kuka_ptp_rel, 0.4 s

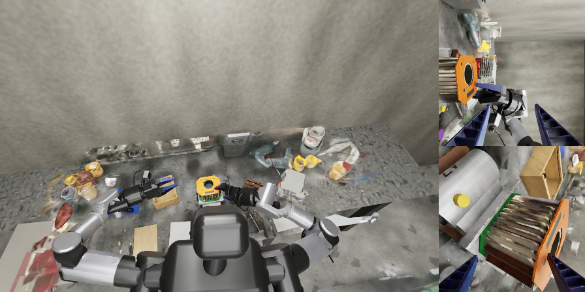R joints -35 -61 26 -132 112 -53 -1, 380 -35 142, 34 72 -61, 24 56 79, 84. L joints -33 98 -47 -102 22 -56 -57, 390 180 275, 38 -93 0, 0 0 100, 56. Camera -106 -21 1155, 62 -2 -78, -5 -100 -1

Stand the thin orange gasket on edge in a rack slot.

R: PTP_REL {A1 7.82, A2 -2.20, A3 -2.47, A4 1.30, A5 -4.06, A6 9.00, A7 -8.72}
R: GRIP(84.4)
